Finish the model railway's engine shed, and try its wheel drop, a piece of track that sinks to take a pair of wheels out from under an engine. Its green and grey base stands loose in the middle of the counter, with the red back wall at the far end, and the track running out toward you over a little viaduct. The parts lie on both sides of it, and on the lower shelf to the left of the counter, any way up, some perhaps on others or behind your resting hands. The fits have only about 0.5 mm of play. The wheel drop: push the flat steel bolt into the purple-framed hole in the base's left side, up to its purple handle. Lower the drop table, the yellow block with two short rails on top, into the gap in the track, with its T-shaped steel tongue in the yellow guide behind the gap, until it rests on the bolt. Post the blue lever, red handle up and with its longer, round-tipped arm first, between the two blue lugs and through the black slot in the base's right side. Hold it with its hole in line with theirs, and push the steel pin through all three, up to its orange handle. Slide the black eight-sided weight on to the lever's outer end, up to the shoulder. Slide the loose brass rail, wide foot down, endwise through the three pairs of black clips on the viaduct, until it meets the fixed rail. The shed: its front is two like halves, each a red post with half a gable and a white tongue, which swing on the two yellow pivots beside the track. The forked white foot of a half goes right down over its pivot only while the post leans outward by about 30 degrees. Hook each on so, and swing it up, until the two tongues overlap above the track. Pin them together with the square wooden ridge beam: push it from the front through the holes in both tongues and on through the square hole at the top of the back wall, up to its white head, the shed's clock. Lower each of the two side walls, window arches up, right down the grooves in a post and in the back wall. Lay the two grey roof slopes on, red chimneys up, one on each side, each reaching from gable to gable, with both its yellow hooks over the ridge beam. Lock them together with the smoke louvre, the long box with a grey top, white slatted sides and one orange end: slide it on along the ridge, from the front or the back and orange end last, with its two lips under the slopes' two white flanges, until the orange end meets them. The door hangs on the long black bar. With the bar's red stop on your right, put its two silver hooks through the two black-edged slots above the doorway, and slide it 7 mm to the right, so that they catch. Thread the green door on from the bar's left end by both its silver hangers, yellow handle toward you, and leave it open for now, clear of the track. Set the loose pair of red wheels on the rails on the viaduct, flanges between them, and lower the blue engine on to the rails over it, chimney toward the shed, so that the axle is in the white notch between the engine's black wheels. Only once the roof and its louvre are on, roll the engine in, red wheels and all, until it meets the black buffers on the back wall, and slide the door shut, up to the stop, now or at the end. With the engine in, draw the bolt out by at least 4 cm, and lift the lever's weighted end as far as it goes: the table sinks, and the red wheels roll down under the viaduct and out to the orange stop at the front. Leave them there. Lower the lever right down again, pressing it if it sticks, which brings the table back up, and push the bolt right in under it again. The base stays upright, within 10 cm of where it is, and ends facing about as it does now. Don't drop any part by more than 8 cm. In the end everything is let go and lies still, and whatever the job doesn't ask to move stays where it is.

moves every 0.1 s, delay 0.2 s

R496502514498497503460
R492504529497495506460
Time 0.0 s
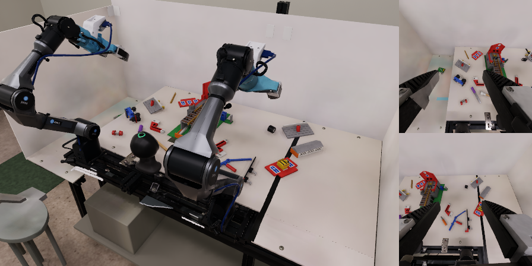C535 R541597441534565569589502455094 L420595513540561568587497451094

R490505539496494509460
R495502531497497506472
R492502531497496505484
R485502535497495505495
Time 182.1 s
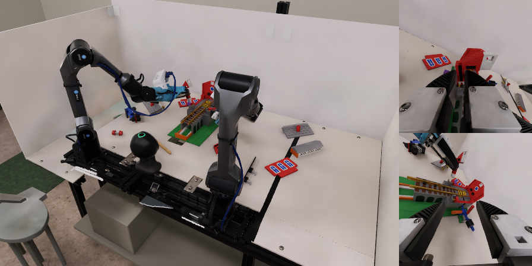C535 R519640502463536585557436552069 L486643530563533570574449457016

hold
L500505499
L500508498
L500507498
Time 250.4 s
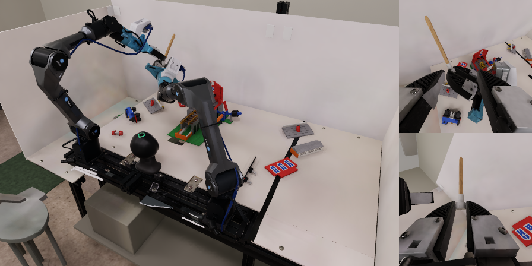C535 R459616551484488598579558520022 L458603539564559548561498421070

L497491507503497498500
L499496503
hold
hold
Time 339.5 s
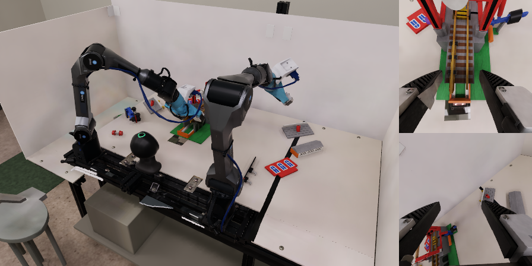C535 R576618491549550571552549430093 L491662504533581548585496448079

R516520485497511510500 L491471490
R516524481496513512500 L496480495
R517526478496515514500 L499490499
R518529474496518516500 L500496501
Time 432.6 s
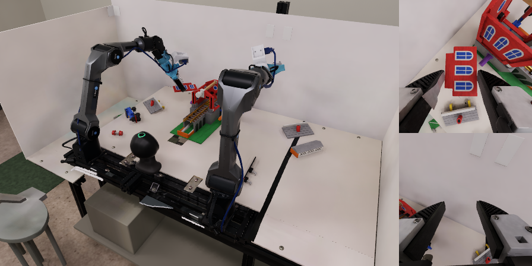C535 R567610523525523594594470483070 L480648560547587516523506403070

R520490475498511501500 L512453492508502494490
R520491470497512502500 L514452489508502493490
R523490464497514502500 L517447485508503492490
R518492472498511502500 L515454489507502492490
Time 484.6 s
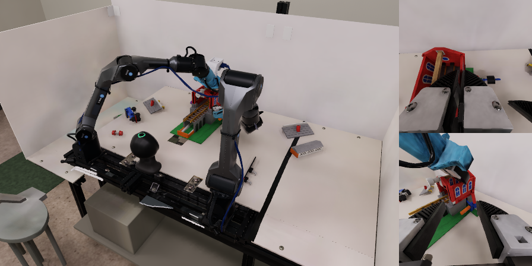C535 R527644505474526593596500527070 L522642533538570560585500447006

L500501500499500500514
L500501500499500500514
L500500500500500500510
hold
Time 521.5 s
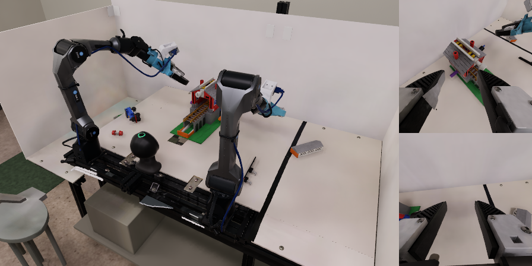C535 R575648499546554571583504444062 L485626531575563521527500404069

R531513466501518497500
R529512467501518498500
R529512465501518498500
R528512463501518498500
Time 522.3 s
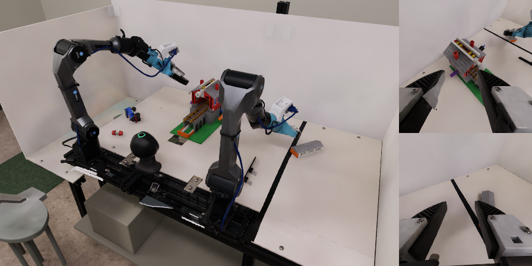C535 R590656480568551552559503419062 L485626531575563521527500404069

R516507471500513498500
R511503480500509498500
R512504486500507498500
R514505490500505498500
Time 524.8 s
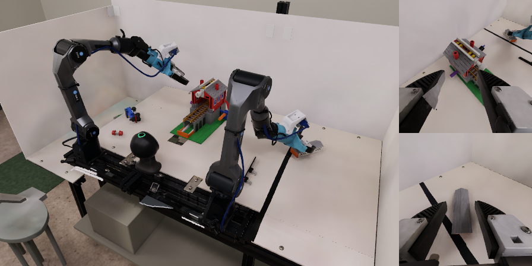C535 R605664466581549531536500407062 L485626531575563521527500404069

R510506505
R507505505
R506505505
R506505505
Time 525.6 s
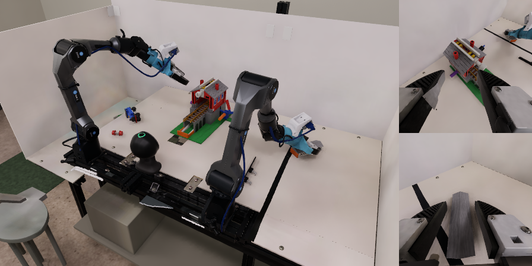C535 R611668468582549531536500407062 L485626531575563521527500404069

R499502502
R499502502
R499502502
R498502502
R498502501
R499502501
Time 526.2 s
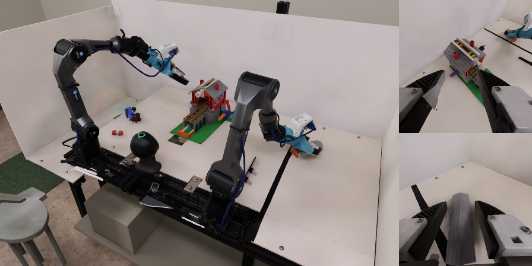C535 R612668469582549531536500407062 L485626531575563521527500404069

hold
hold
hold
hold
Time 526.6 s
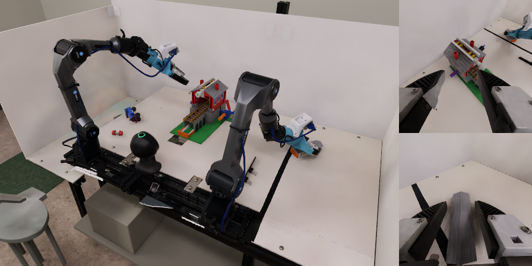C535 R612668469581549532536500407062 L485626531575563521527500404069

R500500500500499500460
R500500500500499500460
R500500499500500500460
R499500499500500500460
R499500499500500500460
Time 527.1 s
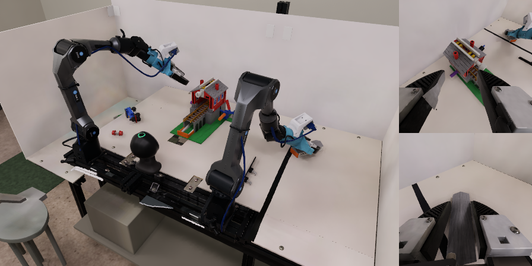C535 R612668469581549532537500407043 L485626531575563521527500404069

R499500499500500500460
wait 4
R500495499
R500489499
R499480500
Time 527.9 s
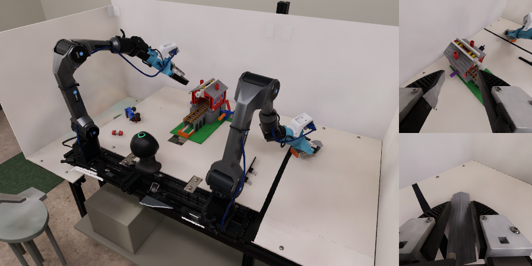C535 R612668469581549532537500407043 L485626531575563521527500404069

R500472500
R501476501
R502484503
R502490504
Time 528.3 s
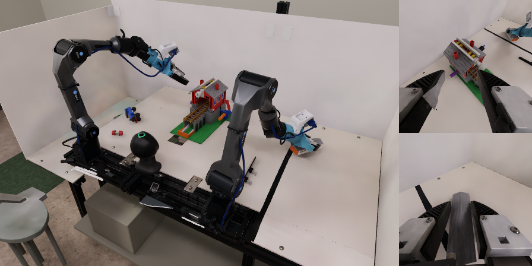C535 R611665468580551532537501407043 L485626531575563521527500404069

R502492504
R503492504
R503492504
R502493503
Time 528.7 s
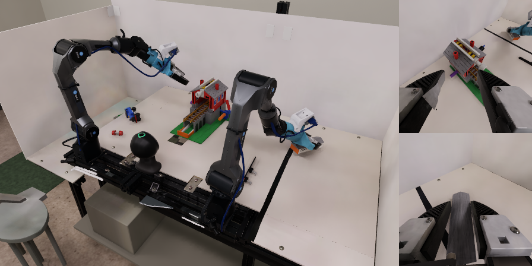C535 R611663468580551532537500407043 L485626531575563521527500404069

R501495502
R501498501
hold
hold
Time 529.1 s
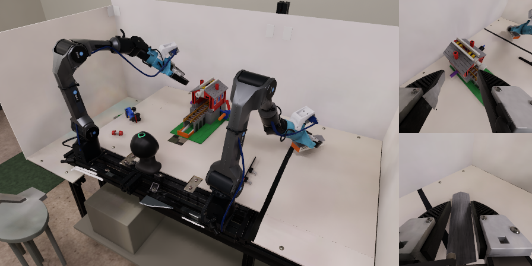C535 R612661468581550532537501407043 L485626531575563521527500404069

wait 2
R490495511501495502490 L492509493499505500500
R480490522503490503490 L485519487498510499500
R473487531505486504490 L480526481497514499500
R480491523503489503490 L487519483497512499500
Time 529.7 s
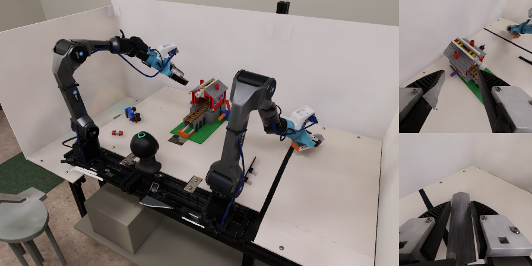C535 R611660470579550534538502408043 L483627531576563520525500403069

R478491522503489503490 L490511483498511496500
R474489524503488503490 L490507483499510493500
R469485528504487504490 L487507480499512491500
R476489522503490503490 L491504484500510492500
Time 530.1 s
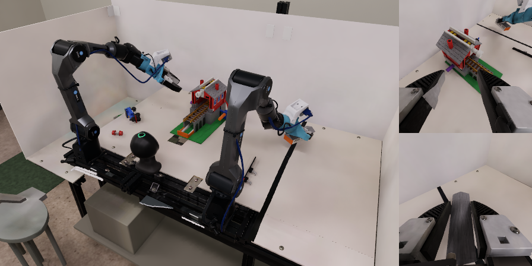C535 R603657478573551546550507414043 L478633527579561510515498401069

R475489520503489503490 L494499487501508491500
R472488521503488503490 L494496489502507489500
R466485524503486504490 L493494489503507488500
R473489518502490503490 L495495491503505490500
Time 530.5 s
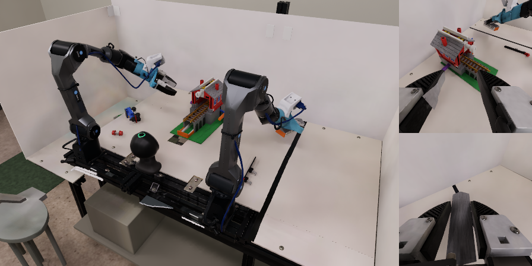C535 R595652486564552557560512421043 L474635524584554504506498400069

R472489516501490502490 L499496492501504494500
R469487517501489502490 L501497494499503497500
R464484519502487503490 L501497493499502498500
R473488515501490502490 L501498494
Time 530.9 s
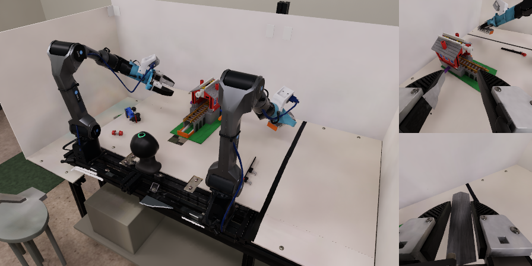C535 R587649491556552564568516428043 L472634523588547503503502400069

R472488513501490502490 L501499494
R468487513500488502490 L501499495
R462485514500487503490 L501499496
R471488511500490502490 L501500498
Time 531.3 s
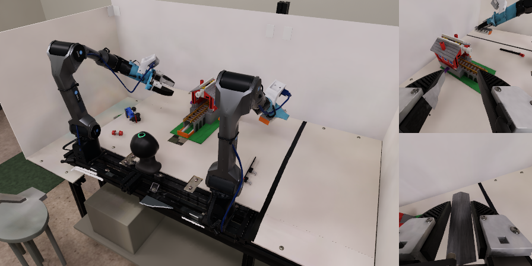C535 R576644497545552572577518439043 L472634522589545502502501400069

R470488508499490501490
R467487508498490501490
R461485509498488501490
R470488507498491501490
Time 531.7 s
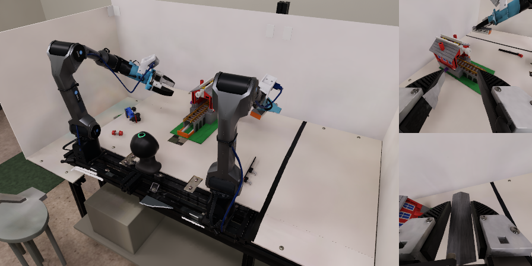C535 R565640501535554577583520449043 L472633522589545502502500400069

R470488504497492500490
R466487503496491500490
R461485503496490500490
R471489502497493500490
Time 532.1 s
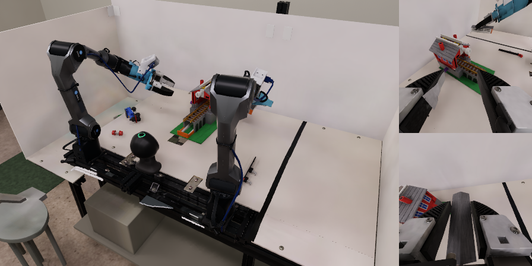C535 R555636503526555579588520458043 L472633522589545502502500400069

R472488501496494499490
R468486500495495498490
R463483499494494497490
R474486499496496497490
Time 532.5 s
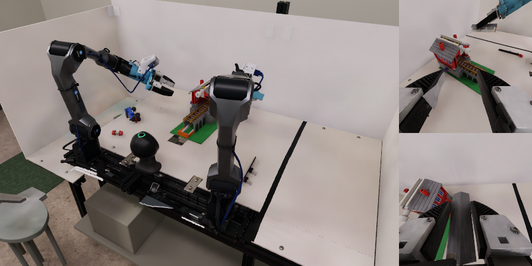C535 R543631504517559579593517467043 L472633522589545502502500400069

R476485500496499496490
R472483502496502495490
R468480503495505494490
R479486502497505495490
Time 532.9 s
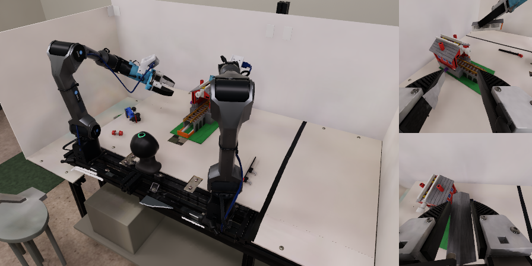C535 R532625504516562577595512471043 L472633522589545502502500400069

R480492505498508495490
R476495509500511495490
R469493512501514494490
R480494509502510495490
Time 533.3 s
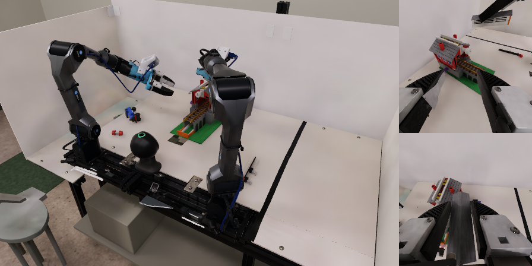C535 R522619506523562575594505467043 L472633522589545502502500400069

R480499507503510495490
R476504507504511495490
R468506508505512495490
R477505506504509496490
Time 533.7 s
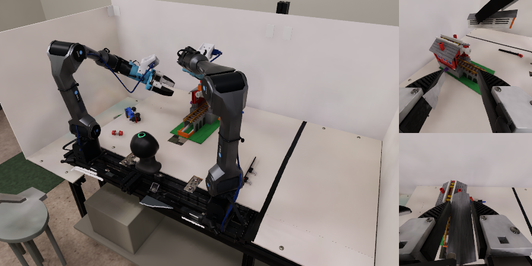C535 R511617510533559574591502458043 L472633522589545502502500400069

R482507504504508496490
R485509503504507496490
R487511502504508496490
R487510502504506496490
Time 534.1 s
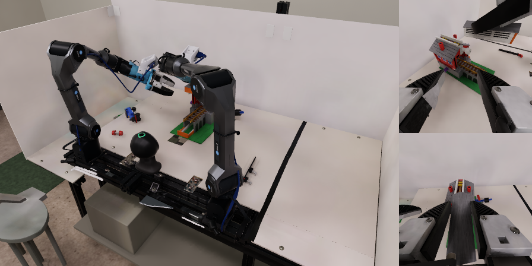C535 R501619512539555574588502453043 L472633522589545502502500400069

R496510503503504497490
R503509504502503497490
R507509504501503497490
R507510504500502497490
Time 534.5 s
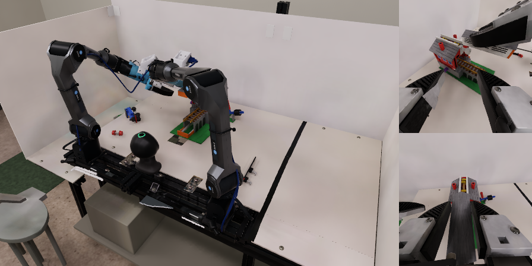C535 R495623513543551574586502449043 L472633522589545502502500400069

R507512504500502497490
R508512505500502497490
R508512505500502497490
R508510504500502497490
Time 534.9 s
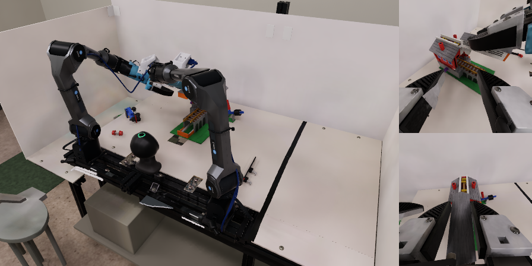C535 R495625514544550574585502448043 L472633522589545502502500400069

R508507502500502497490
R507505501
R507504501
R507504500
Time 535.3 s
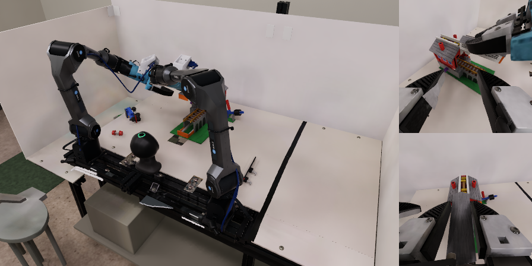C535 R496627515545550574585502447043 L472633522589545502502500400069

R507504500
R505503500
R504501500
R503500499
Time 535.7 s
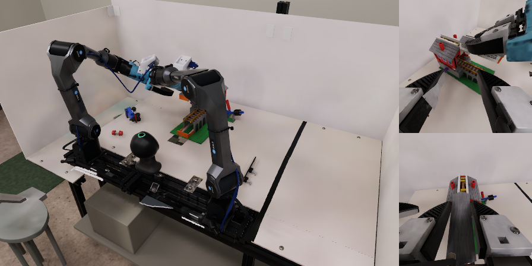C535 R496627515546550574585501447043 L472633522589545502502500400069

R502500499
R502500499
hold
hold
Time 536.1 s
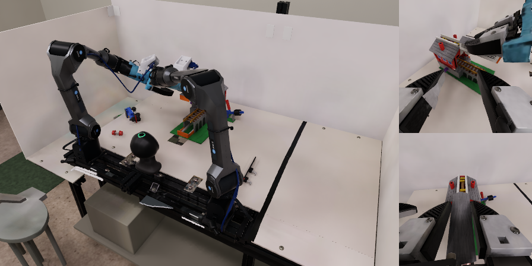C535 R497628515547549574585500447043 L472633522589545502502500400069

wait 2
R501500501
R501500502
R501499503
R501499504
R501499505
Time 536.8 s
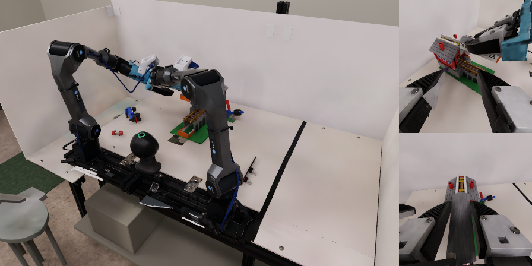C535 R498628515547549573584500446043 L472633522589545502502500400069

R500498506
R499497506
R498496507500498500490
R498497507
